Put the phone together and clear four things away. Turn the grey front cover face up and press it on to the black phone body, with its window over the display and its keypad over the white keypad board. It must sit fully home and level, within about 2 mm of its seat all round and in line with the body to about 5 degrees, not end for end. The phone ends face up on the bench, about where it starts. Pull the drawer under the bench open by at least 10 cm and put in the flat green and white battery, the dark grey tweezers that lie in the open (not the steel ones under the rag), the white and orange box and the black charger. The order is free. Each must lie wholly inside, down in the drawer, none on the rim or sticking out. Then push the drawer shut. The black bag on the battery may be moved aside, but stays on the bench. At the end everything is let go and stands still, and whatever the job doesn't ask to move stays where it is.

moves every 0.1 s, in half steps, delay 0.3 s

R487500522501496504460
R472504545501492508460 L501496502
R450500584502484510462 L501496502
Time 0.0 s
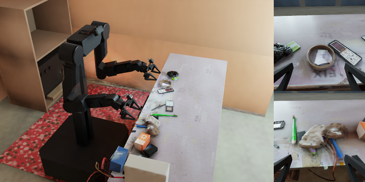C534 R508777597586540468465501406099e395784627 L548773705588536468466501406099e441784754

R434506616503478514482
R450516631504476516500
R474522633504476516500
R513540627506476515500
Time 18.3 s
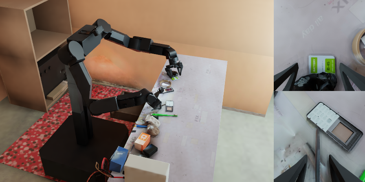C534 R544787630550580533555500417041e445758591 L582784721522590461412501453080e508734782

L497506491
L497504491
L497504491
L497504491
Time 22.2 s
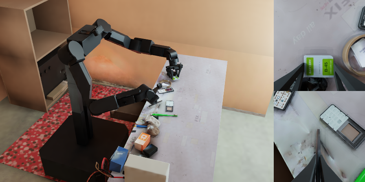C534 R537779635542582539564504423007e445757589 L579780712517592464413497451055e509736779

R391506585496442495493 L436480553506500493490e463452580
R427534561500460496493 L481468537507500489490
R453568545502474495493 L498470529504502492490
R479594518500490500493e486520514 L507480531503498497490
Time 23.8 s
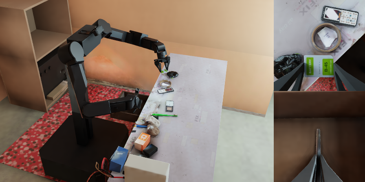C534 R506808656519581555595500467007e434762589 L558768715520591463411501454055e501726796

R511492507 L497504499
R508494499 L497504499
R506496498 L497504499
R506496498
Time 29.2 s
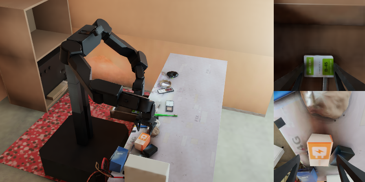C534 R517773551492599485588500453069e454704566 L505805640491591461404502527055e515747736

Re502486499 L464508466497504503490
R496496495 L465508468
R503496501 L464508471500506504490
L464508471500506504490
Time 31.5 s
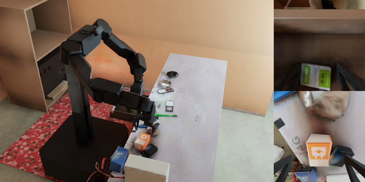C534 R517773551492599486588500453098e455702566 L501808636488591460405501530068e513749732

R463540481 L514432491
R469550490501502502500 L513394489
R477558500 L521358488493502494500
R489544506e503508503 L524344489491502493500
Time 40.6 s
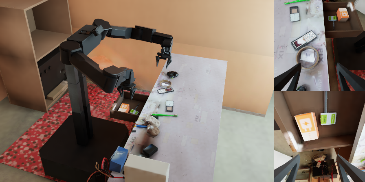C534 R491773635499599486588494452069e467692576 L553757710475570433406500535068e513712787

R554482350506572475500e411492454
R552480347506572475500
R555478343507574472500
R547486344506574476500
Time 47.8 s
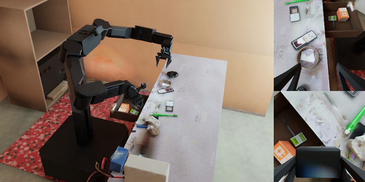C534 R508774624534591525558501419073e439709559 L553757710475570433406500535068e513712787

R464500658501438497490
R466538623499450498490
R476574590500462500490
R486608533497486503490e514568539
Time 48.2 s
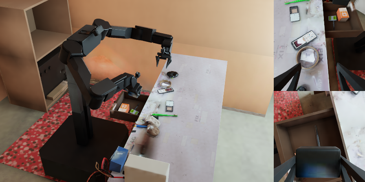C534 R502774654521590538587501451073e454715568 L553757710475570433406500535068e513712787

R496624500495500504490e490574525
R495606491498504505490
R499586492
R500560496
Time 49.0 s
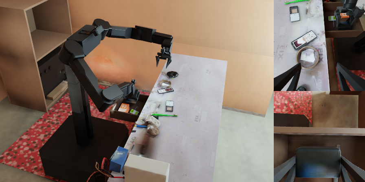C534 R498802669513590541596500471073e463732582 L553757710475570433406500535068e513712787

R494508500
R494506500
R496506500
R495506498
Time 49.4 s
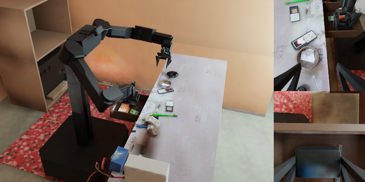C534 R498805669513590541595500470073e463733583 L553757710475570433406500535068e513712787

R495506498
R496504500
hold
hold
hold
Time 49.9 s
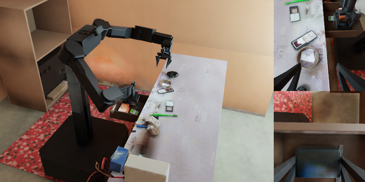C534 R498805669513591541596500471073e463733583 L553757710475570433406500535068e513712787

hold
R500500500500500500515
R500498500500500500515
R500500500500500500514
hold
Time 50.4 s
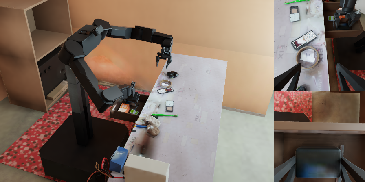C534 R498805669513591540596500471073e463733583 L553757710475570433406500535068e513712787

hold
hold
hold
R504492499
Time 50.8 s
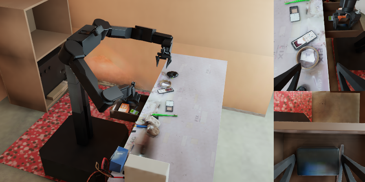C534 R498805669513591540596500471086e463733583 L553757710475570433406500535068e513712787

R508484499
R511452500
R515424501
R520376501504498494500
R519346499504500492500
R536346482499498492500
R553360465497496492500e505426473
R599406438490496491500e512434485
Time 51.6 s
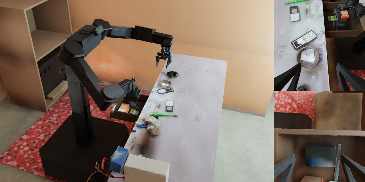C534 R497793670509591540596503472086e465728582 L553757710475570433406500535068e513712787

R627446422489498493500
R652478404482506496500
R653480407482504496500
R646478416484502497500
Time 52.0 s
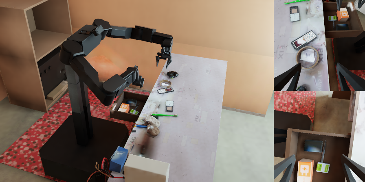C534 R506772665507592538598500480086e467715579 L553757710475570433406500535068e513712787

R645482413482502498500e555462557
R645484406480504499500e558466570
R647482412484506497500
R622502427490508495500
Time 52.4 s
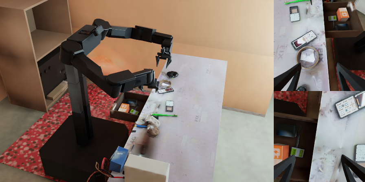C534 R530770649506596527599498485086e475706585 L553757710475570433406500535068e513712787

R597528439492510495500
R551538460496510500500
R520526480500510500500
R506512487
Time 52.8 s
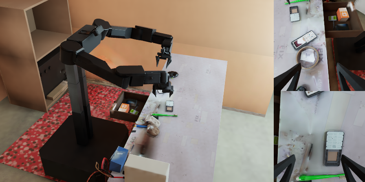C534 R552773637507598518599495490086e486702600 L553757710475570433406500535068e513712787

R500508494
R500504496
hold
R500500496
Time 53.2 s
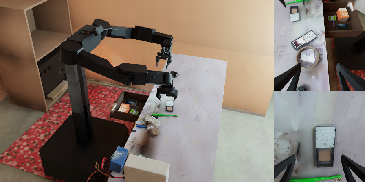C534 R557777634508598517599494486086e489702607 L553757710475570433406500535068e513712787

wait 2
R501506497501500502512
R502512495501500502512
R505522490498500501507
R505528490
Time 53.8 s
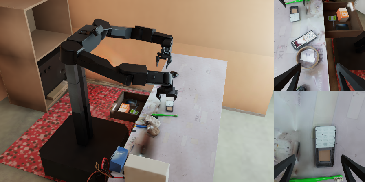C534 R557777634508598518599494486089e489702607 L553757710475570433406500535068e513712787

R501530491
R498528494
R499524498
R499520498
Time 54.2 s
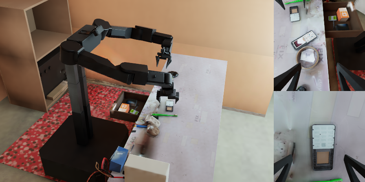C534 R558781632509598518599494486098e491703611 L553757710475570433406500535068e513712787

R499516498
R499512498
R499508498
R499506498
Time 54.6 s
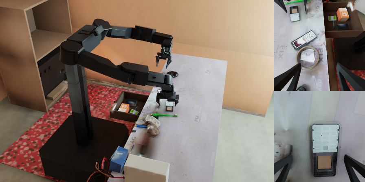C534 R558786632508598518599495486098e492704615 L553757710475570433406500535068e513712787

hold
hold
hold
hold
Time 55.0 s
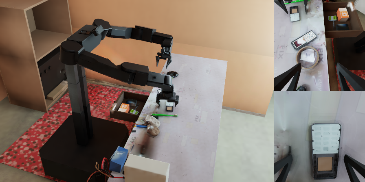C534 R558787632508598518599495486098e492705616 L553757710475570433406500535068e513712787

R498506501
R501510502
R499508503
R498508501
R498508505
R499508503
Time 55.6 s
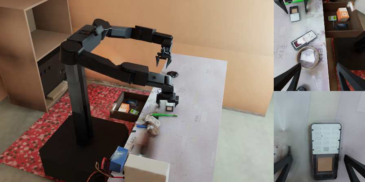C534 R558787632508598518599495486098e492705616 L553757710475570433406500535068e513712787

R499508503
R498508501
R498508501
R499508503
R499508503500500500460 L500500500500500500510
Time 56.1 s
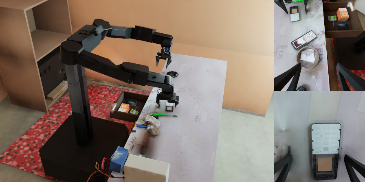C534 R558787632508598518599495486098e492705616 L553757710475570433406500535068e513712787

R499508503498500501460 L500500500500500500510
R500506500497502499460 L500500500500500500507
R502506499499502498460
R501506502504500499460
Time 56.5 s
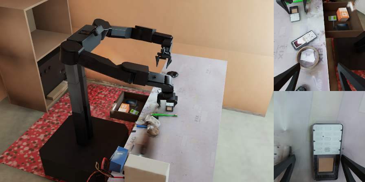C534 R558788632507598518599496487076e492705617 L553757710475570433406500535074e513712787

R500506500502500499460
R500506500502502499460
R500506500
R498506501
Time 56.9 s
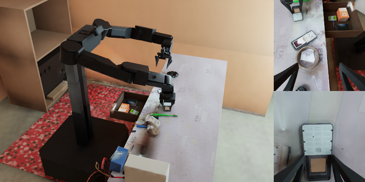C534 R558788632507598517599495487050e493705617 L553757710475570433406500535078e513712787

R500506500
R500506500
R498506501
R502498499
R504490500
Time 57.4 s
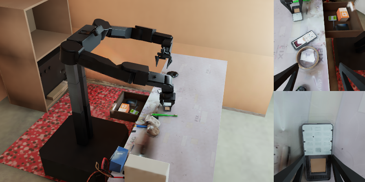C534 R558788632507598517599495486050e493705617 L553757710475570433406500535078e513712787

R508454499
R512418498
R505398513532504482490
R498388522557508464490
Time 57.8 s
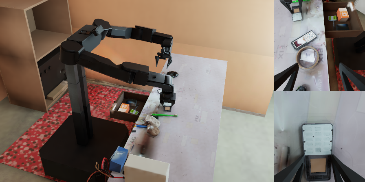C534 R558788632507598517599496486050e492704615 L553757710475570433406500535078e513712787

R466414506569508462490 Le503484501
R449438529576506464490 Le504482500
R442454556574500464490 L500498504
R448450551570502464490
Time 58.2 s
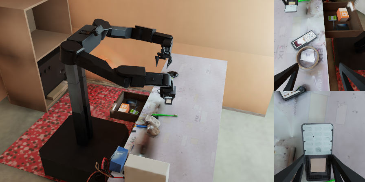C534 R560773634520591536597487478050e484705599 L553757710475570433406500534078e513712787

R458442543565504463490e411590456 L494484477497506503500
R457444535566506465490e415594472 L488472455493512505500
R459450521567510467490 L487450418491522503500
R458454520562508466490 L475434379484530510500
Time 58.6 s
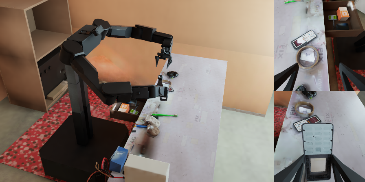C534 R551765642542554573591480463050e465721579 L552757710475570433406499535078e514710787

R460448523564508466490 L469432347484536510500
R461446523564510466490 L465434340486538507500
R460452525564510466490 L468436354486536509500
R460450532566508465490 L472434359486532509500
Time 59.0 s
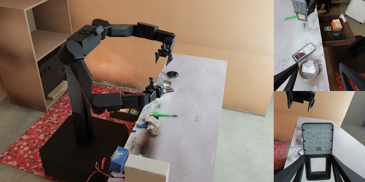C534 R545757648555503584583481447050e451739578 L550745700464563431411498545078e519704780

R464448541565506468490e478584572 L466450361488528507500
R468450535561506469490e484576578 L456464369491530505500e523418366
R477458519545506477490 L447496391496522506500e513446395
R489472510527504486490 L443520410502514499500
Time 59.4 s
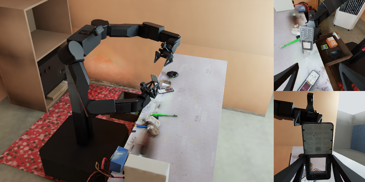C534 R537750651556454569574491433050e442754585 L545732677447552433422499562078e528695760

R496476495511504490490 L450536446504510499500
R502484495504502494490 L453532460504510500500
R502486495 L463518464503510501500
R502486495 L468514471501510502500e502494465
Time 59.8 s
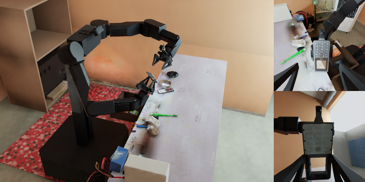C534 R533745656551431551571500430050e440764595 L540730662442549435426501567078e530686747

R501486497 L474510469501510502500
R502486495 L473514474504510500500
R501490497 L476502468502510499500
R502492499 L476502470502510499500
